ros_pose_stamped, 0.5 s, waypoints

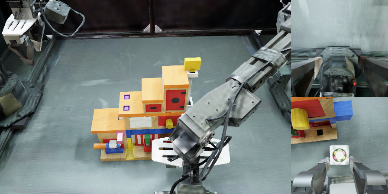R -242 -71 63, 27 -5 -96, -8 -100 2, 37. L -5 317 209, 0 0 -100, -100 0 0, 59. Camera -562 8 586, 72 3 -70, 1 -100 -3
right_pose: {position: {x: -0.2416, y: -0.0710, z: 0.0629}, orientation: {x: 0.989, y: -0.038, z: 0.139, w: 0.018}}
right_gripper: {position: 0.0370}
left_pose: {position: {x: -0.0045, y: 0.3167, z: 0.2095}, orientation: {x: 0.709, y: -0.706, z: 0.000, w: 0.003}}
left_gripper: {position: 0.0590}

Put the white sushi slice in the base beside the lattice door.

right_pose: {position: {x: -0.2130, y: -0.0405, z: 0.0601}, orientation: {x: 0.992, y: 0.004, z: 0.129, w: 0.000}}
right_gripper: {position: 0.0000}
left_pose: {position: {x: -0.0045, y: 0.3169, z: 0.2093}, orientation: {x: 0.709, y: -0.706, z: -0.001, w: 0.002}}
left_gripper: {position: 0.0594}
